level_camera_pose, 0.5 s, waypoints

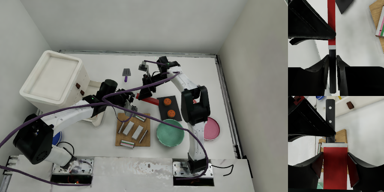R -3 813 439, -89 39 -24, 8 65 76, 50. L -54 802 430, 75 57 34, -30 74 -60, 15. Camera 963, 2 88 47, 100 -2 0
R499703360411539476508565576050 L487700358575557534470574440015

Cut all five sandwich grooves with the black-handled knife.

R499703359411539475508565575035 L476697351573561530466570437042
